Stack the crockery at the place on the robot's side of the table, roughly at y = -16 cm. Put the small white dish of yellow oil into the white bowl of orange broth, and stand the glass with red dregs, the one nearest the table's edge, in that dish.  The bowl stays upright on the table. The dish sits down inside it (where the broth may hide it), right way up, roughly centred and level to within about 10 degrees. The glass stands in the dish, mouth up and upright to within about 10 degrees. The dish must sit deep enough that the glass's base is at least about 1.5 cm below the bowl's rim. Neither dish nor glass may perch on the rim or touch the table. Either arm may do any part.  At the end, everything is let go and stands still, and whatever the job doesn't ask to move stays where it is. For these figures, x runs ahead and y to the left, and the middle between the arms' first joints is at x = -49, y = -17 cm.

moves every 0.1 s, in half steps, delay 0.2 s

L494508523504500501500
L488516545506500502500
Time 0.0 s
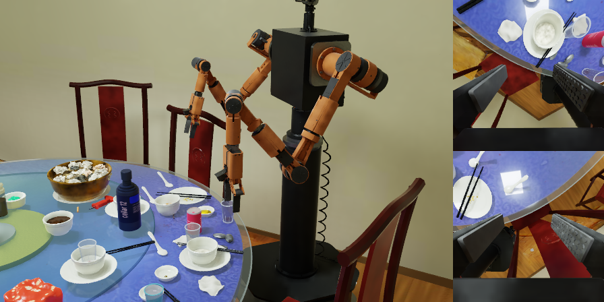C520 R454680785475596489464501593072e505662827 L506676593499600501468499595072e556650606

L482526572508502503500
L477530590511502504500
L473534607514502503495
L471536617516502504495
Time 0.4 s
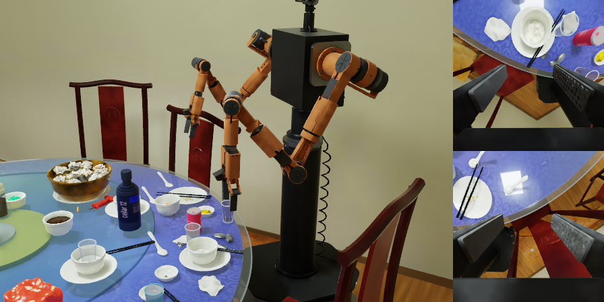C520 R454680785475596489464501593072e505662827 L502680607497600507470493595072e556653614

L470536621518502504493
L471534617516502504500
L470532621515502506495
L471530619517502506500e516514532
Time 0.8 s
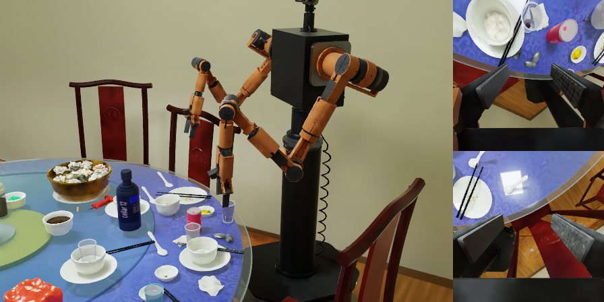C520 R454680785476596489464501593072e505662827 L496688632494598519472480594065e557657628

L471528617518502504495e515512516
L472526609518502504500
L476520593516502504500
L480516582514502503500e506504502
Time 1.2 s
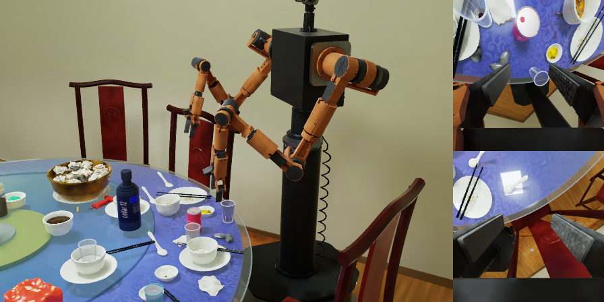C520 R454680785476596489464501593072e505662827 L490694657491595531475468591060e559659635

L483512562509500503500e504504478
L488510545506500502500
L492504521
Le500500487
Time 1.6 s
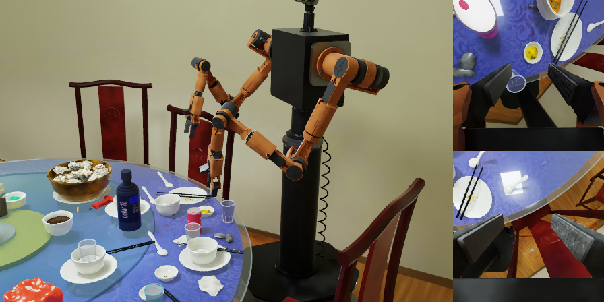C520 R454680785476596489464501593072e505662827 L486696672490592539476460589060e560660637

L497500497e499500485
L498500495
L497500497
hold
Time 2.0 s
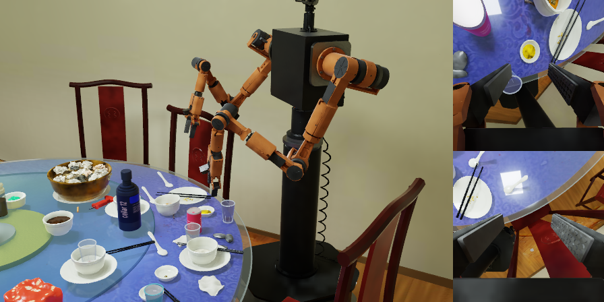C520 R454680785476596489464501593072e505662827 L487697674491591539477459588060e560660637

hold
L499500497
L499500497
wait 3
L493530502496500499488
L486558503492500499488
L485572505490500498482e502500473
L483578506491500497490e495496468
L486568503491500497488
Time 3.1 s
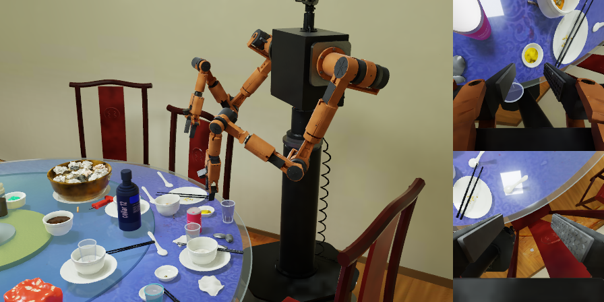C520 R454680785476596489464501593072e505662827 L484706675491593535476463590044e561660636

L488552504492500499494
L492526504e494496487
L497506501e495496485
hold
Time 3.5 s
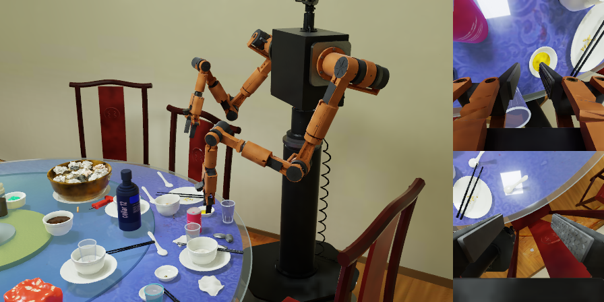C520 R454680785476596489464501593072e505662827 L482718676493595530475469592032e560660633

hold
hold
L498520506500500500494
L498538512500500500494
L500534511498500499490
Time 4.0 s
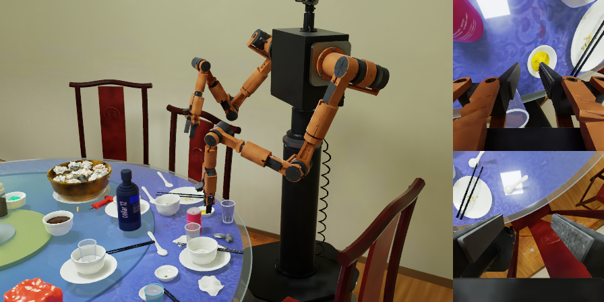C520 R454680785476596489464501593072e505662827 L481718676492595530475469592031e560659632

L499526508498500499494e494496481
L497516508500502500495e491492471
L499510502
L500504500500500500494
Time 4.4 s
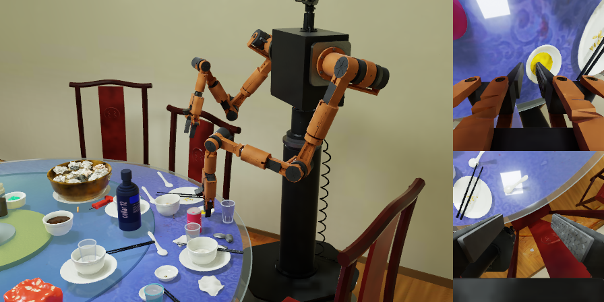C520 R454680785476596489464501593072e505662827 L481725678493595530476469592021e560659631

L500502500500500500494
L500500500500500500489
L500500500500500500491
L500500500500500500493
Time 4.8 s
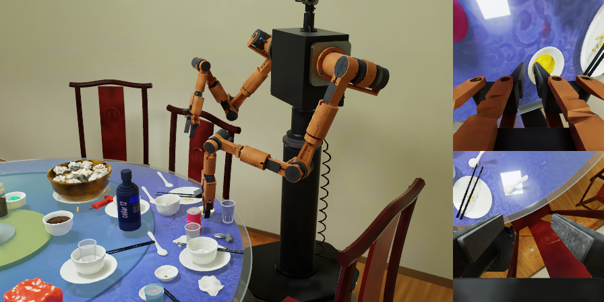C520 R454680785476596489464501593072e505662827 L481725678492595530476469592011e559659629

L500500500500500500495
L500500500500500500495
L500500500500500500495
L500500500500500500504
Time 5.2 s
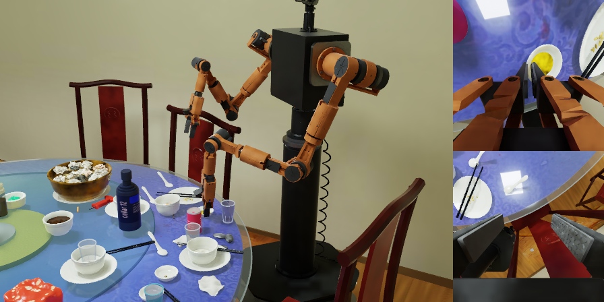C520 R454680785476596489464501593072e505662827 L480725678492595530476469592005e559659629

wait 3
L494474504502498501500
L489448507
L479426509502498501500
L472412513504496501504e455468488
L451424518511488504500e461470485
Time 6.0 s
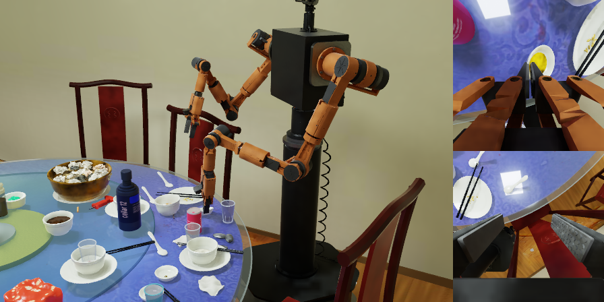C520 R454680785476596489464501593072e505662827 L479717679492595530474469592002e556657629

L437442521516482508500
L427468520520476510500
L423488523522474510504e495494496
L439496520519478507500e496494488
